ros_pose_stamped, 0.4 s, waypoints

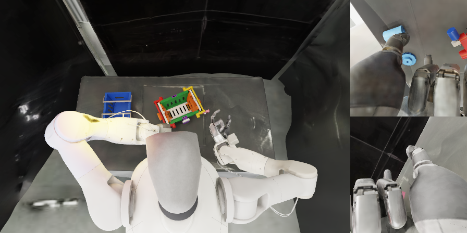R 405 -270 160, 86 -50 11, -49 -86 -13, 50, tips -54 -65 200, -51 -127 201, -25 -77 96, -5 -80 91, 13 -87 82. L 292 62 113, 9 14 -99, 37 -93 -9, 47, tips -49 68 198, -49 127 198, -25 77 98, -4 79 93, 14 85 83. Camera 47 2 1210, 32 -1 -95, -3 -100 0
right_pose: {position: {x: 0.4050, y: -0.2702, z: 0.1602}, orientation: {x: 0.629, y: -0.218, z: 0.731, w: 0.146}}
right_gripper: {position: 0.0498}
right_thumb: {thumb_x: -0.0535, thumb_y: -0.0648, thumb_z: 0.2003}
right_index: {index_x: -0.0510, index_y: -0.1266, index_z: 0.2011}
right_middle: {middle_x: -0.0255, middle_y: -0.0775, middle_z: 0.0964}
right_ring: {ring_x: -0.0053, ring_y: -0.0804, ring_z: 0.0908}
right_little: {little_x: 0.0129, little_y: -0.0865, little_z: 0.0815}
left_pose: {position: {x: 0.2922, y: 0.0619, z: 0.1134}, orientation: {x: -0.980, y: -0.184, z: -0.057, w: 0.059}}
left_gripper: {position: 0.0474}
left_thumb: {thumb_x: -0.0493, thumb_y: 0.0681, thumb_z: 0.1977}
left_index: {index_x: -0.0492, index_y: 0.1268, index_z: 0.1983}
left_middle: {middle_x: -0.0253, middle_y: 0.0771, middle_z: 0.0980}
left_ring: {ring_x: -0.0041, ring_y: 0.0792, ring_z: 0.0932}
left_little: {little_x: 0.0144, little_y: 0.0847, little_z: 0.0825}

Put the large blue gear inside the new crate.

right_pose: {position: {x: 0.4047, y: -0.2700, z: 0.1598}, orientation: {x: 0.631, y: -0.217, z: 0.730, w: 0.146}}
right_gripper: {position: 0.0486}
right_thumb: {thumb_x: -0.0539, thumb_y: -0.0641, thumb_z: 0.2004}
right_index: {index_x: -0.0513, index_y: -0.1275, index_z: 0.2011}
left_pose: {position: {x: 0.2326, y: -0.0155, z: 0.0746}, orientation: {x: -1.000, y: -0.010, z: -0.014, w: 0.015}}
left_gripper: {position: 0.0463}
